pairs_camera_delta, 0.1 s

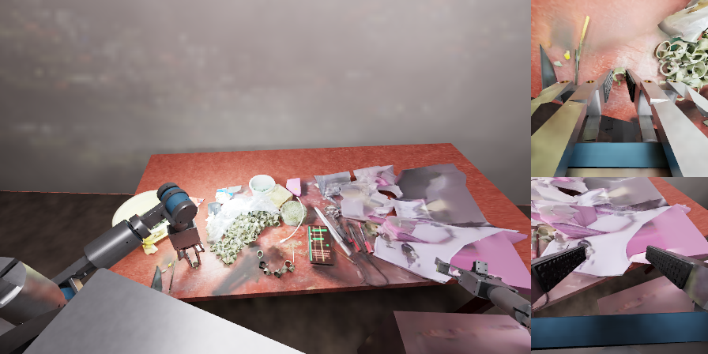R 597 279 802, 25 2 97, 94 22 -25, 92. L -250 301 894, 0 73 69, 92 -26 29, 23. Base. Head 21 43. Camera 855, 0 -73 -68

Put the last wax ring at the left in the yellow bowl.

R: position x=+0 y=+0 z=+0 rotation rx=+0.0 ry=-0.1 rz=+0.0 | L: position x=+3 y=-16 z=-17 rotation rx=-0.2 ry=+0.3 rz=+0.0 grip=-8 | base forward=+0 left=+0 turn_left=+0.0
